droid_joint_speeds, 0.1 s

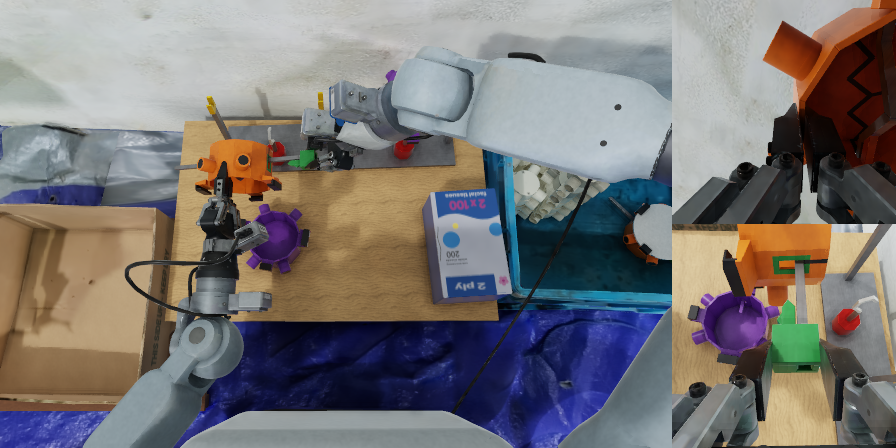R joints 49 60 -94 97 75 -23 -28, 480 57 441, 8 56 -83, 100 -2 9, 29. L joints 88 -53 -8 -123 50 31 -21, 460 198 454, 100 -2 9, 8 -25 -97, 4. Camera 143 1 1184, 28 1 -96, 0 -100 -2

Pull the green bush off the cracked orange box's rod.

[0.24, -0.26, -0.24, 0.11, -0.06, 0.17, -0.19, 1.00, 0.00, 0.00, 0.00, 0.00, 0.00, 0.00, 0.00, 1.00]
